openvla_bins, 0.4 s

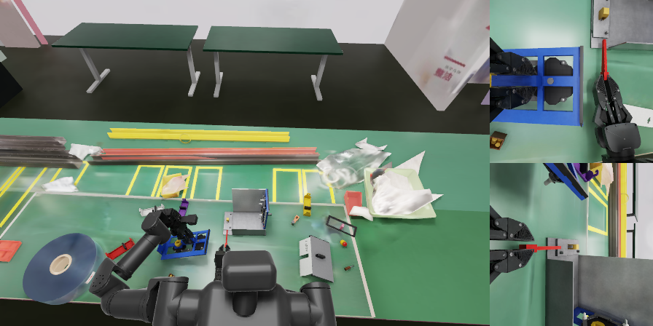R -105 469 1271, 1 -35 94, 100 1 0, 14. L -288 414 1227, 33 70 63, -4 68 -73, 18. Camera 1324, 1 -64 -77

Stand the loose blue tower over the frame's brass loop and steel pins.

128 128 128 128 128 128 0 150 107 128 129 155 111 7
